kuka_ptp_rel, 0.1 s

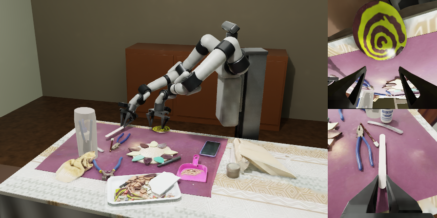R joints -32 30 -42 -76 25 22 -29, 574 -85 36, 43 59 -68, 81 -59 0, 18. L joints -56 14 -89 -99 -38 47 -75, 383 -37 45, 15 17 -97, -78 63 -1, 80. Camera 537 1797 820, -10 -93 -34, -99 11 0

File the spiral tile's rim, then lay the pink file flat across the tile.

R: PTP_REL {A1 -0.04, A2 0.92, A3 -0.33, A4 -1.37, A5 0.69, A6 0.41, A7 0.45}
R: GRIP(8.6)
L: PTP_REL {A1 0.28, A2 1.66, A3 1.93, A4 -0.90, A5 1.20, A6 -0.69, A7 0.32}
L: GRIP(74.0)
